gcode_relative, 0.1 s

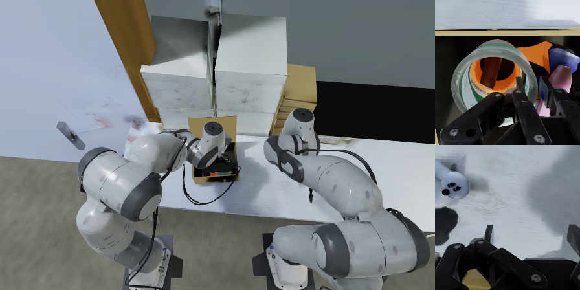R 375 -283 179, 0 0 -100, -11 99 0, 88. L 384 13 81, -1 -1 -100, -5 100 0, 24. Camera -94 10 1211, 46 -1 -89, -1 -100 0

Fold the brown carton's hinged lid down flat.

T2 G91 G1 X0.2 Y0.5 Z3.3 A0.0 B0.0 C0.0 S22.8
